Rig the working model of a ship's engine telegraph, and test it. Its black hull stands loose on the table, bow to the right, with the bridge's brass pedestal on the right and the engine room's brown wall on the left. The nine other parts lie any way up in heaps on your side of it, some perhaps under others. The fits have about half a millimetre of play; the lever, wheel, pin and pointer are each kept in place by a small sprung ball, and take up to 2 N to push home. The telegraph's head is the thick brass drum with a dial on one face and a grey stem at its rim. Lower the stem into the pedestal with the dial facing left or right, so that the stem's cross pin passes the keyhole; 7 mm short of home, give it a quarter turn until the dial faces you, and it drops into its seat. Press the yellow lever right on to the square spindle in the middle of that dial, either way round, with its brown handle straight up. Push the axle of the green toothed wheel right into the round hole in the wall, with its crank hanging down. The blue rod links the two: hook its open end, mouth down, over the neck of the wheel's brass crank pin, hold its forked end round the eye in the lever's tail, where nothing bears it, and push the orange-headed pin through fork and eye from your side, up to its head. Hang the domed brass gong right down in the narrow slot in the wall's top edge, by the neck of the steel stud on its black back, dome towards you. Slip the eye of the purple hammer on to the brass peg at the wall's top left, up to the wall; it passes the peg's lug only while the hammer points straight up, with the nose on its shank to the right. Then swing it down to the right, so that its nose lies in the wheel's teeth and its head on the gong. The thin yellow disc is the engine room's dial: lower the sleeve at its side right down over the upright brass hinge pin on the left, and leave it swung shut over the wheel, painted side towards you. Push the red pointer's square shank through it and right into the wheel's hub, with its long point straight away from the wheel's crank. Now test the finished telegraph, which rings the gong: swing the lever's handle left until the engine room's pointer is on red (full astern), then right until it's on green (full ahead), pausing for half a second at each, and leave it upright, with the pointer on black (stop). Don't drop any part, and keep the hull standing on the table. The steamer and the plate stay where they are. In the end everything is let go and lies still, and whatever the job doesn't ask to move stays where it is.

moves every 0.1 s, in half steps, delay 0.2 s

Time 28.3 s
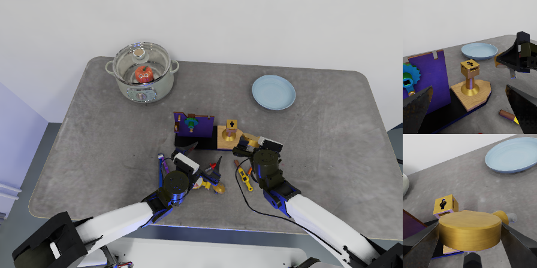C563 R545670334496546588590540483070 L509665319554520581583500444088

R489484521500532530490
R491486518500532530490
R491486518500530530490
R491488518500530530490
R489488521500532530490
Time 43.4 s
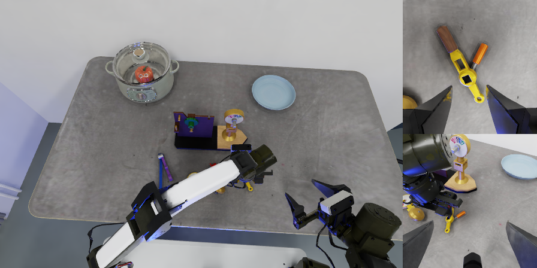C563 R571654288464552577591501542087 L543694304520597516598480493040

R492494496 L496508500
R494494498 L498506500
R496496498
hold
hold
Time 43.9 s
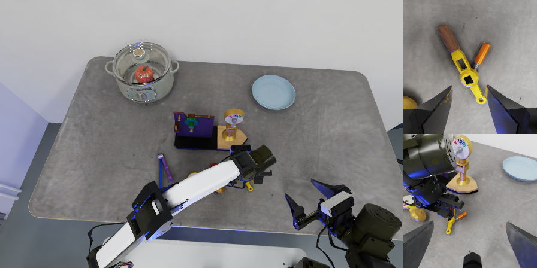C563 R570653287462551577590500543087 L543695304519597515598481494040

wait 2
L502506500
L508522502
L510528501
L506520502
L504506500
hold
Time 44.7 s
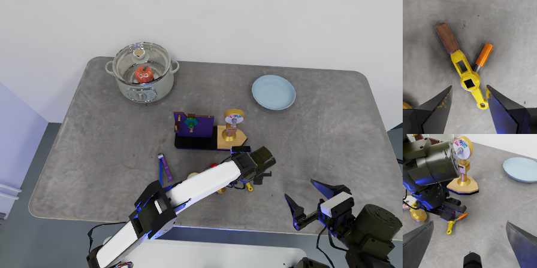C563 R570653287462551577590500544087 L544699305519597515598482494040

hold
hold
L504510500
L506520502
L506524504
L506522504
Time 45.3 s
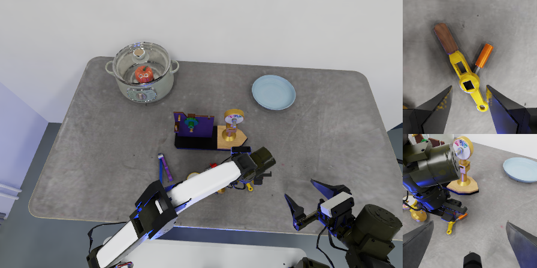C563 R570653287462551577590500544087 L544700305520597515598481494040

L506516504
L504512504
L502506502
hold
L500502502502502500461
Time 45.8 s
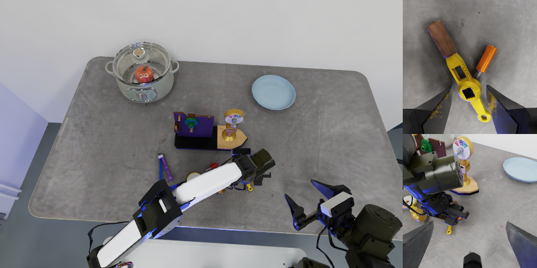C563 R570653287462551577590500544087 L545704305519597515598481494040

L500500502502502500461
L500500502500500500474
L500500500500500500474
L500500500500500500474
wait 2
L500496500
L500492500
L500482500
L500472500
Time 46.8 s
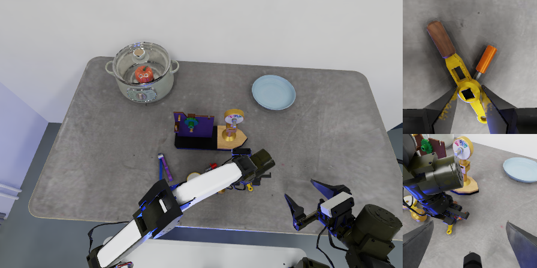C563 R570653287462551577590500544087 L545704305519597515598482494028

L500462500
L498454500
L498446500
L498442498
L498450496
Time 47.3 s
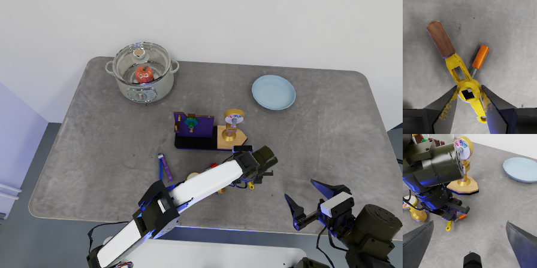C563 R570653287462551577590500544087 L545695306519597515598481494028

L498460496
L498480496
L498494496
hold
hold
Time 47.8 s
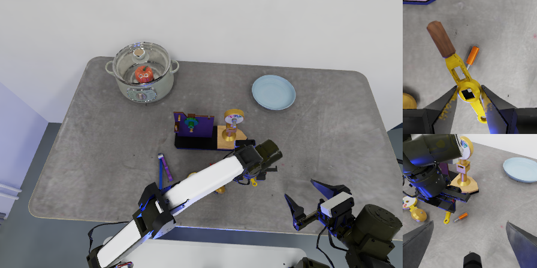C563 R570653287462551577590500544087 L545688306520597515598481494028

hold
L493484512510500503490
L485468527520500507490
L480458539531498512490
L476452541537498516490
L476456539539498518490
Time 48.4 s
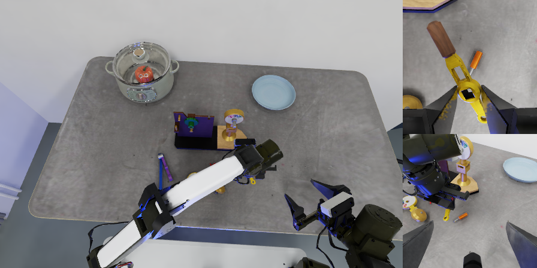C563 R570653287462551577590500544087 L543685309515596524599486493028

L476460537541498518490
L478460539541498516490
L482460539541498514490
L482466537541498516490
L484466535541498516490
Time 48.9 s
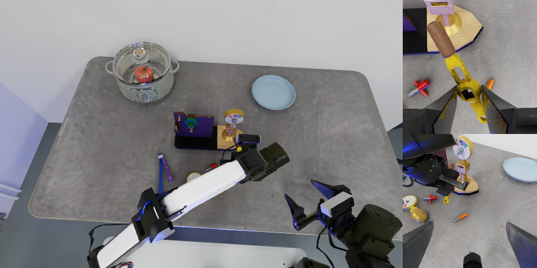C563 R570653287462551577590500544087 L539677317503585552600502492028

L484466535543498516490
L484466535543496514490
L486466533543496514490
L488466531541496514490
L489468529541496516490
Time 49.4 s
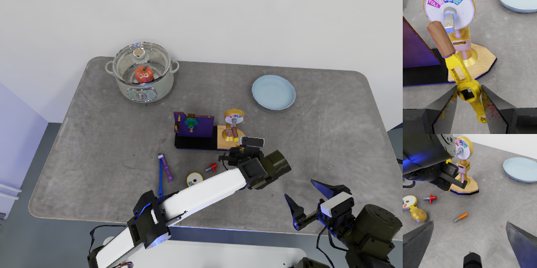C563 R570653287462551577590500544087 L535672324492565575598517495028

L487468527543496516490
L489472525543498516490
L491470522543498514490
L493470522543496512490
L493470520543496512490
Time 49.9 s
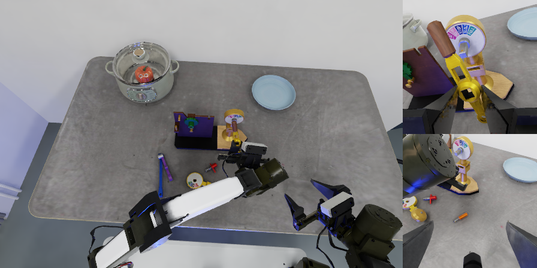C563 R570653287462551577590500544087 L532668330484534593595532504028

L493472516541496512490
L493472514541496512490
L495478516541496512490
L495488516541496514490
L493488514527496511490
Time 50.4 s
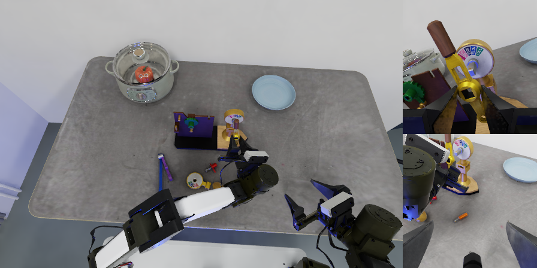C563 R570653287462551577590500544087 L532667334481502598590539517028

L493484514514498505490
L501482516508500502490
L505494518506502502490
L505500518506504504490
L505496514506504502490
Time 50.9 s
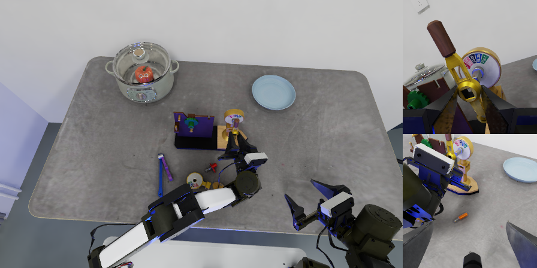C563 R570653287462551577590500544087 L531666337478493597588541523028

L504494508
L504494502
L504496502
L504496502
L504498502
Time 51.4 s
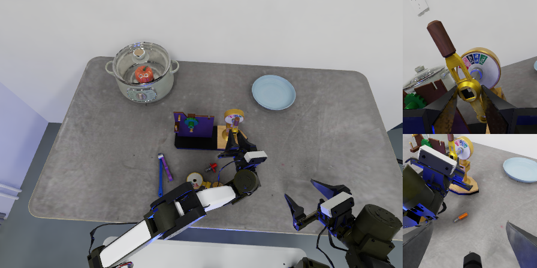C563 R570653287462551577590500544087 L531666338479491597588541523028

hold
hold
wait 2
L498500506
L499502510500502498490
L499502512
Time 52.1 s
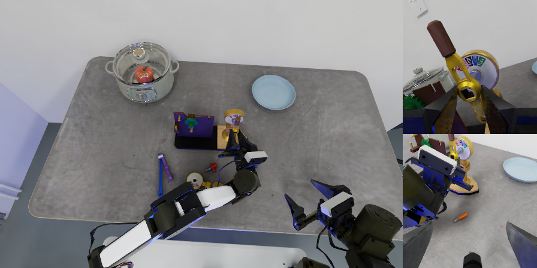C563 R570653287462551577590500544087 L531666339480490597588541523028

L500502508
L500500506
L498500506
L500502508
L500502508
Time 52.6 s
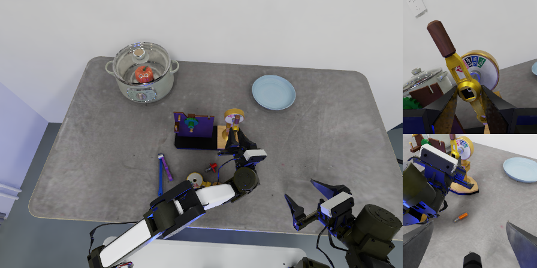C563 R570653287462551577590500544087 L531666340480490598589540522028

L499502512
L499502518
L501502522
L501502526
L500500500500500500490
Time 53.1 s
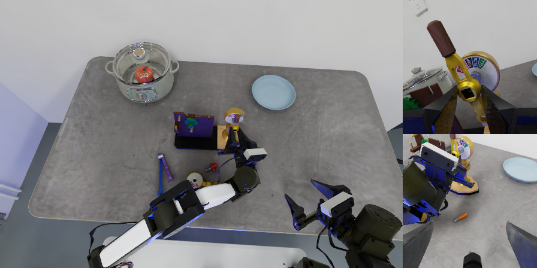C563 R570653287462551577590500544087 L531666341479491597589539523028

L500500500
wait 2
L498502502498500502490
L498502500496500506490
L498504502496500506490
L498504504
L498502502
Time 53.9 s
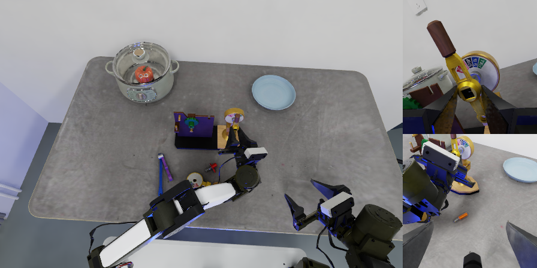C563 R570653287462551577590500544087 L531666341479491597588541523028

L496500502
L496500502
L498500502
hold
L500502500
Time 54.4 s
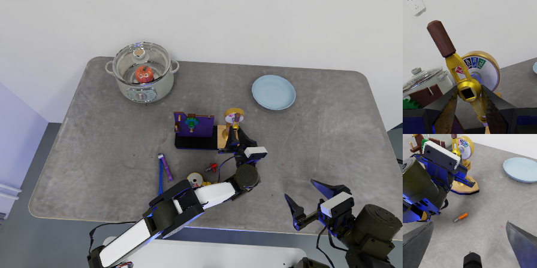C563 R570653287462551577590500544087 L531666341479491597588541522028

L498504502
L496504502
L498502504
L498502504
L499502510
L501500514
L499502516
L501502516
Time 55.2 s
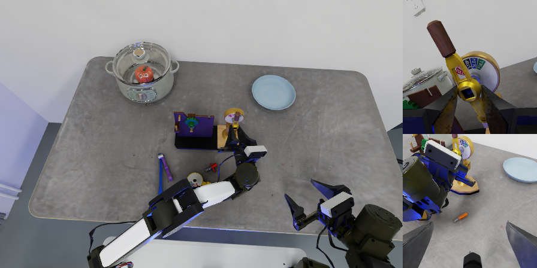C563 R570653287462551577590500544087 L531666343479492597588542522028

L501502516
L501502516
L499502510
L498502506
L496502508
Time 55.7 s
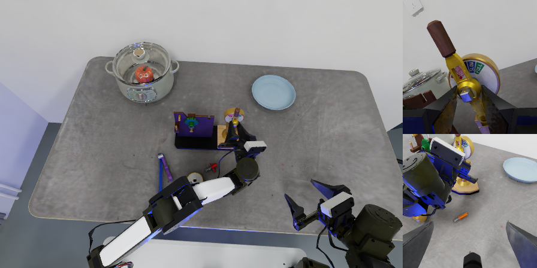C563 R570653287462551577590500544087 L531666346479492597588542522028

L497502510
L496502508
L496502508
L496502508
L496502508
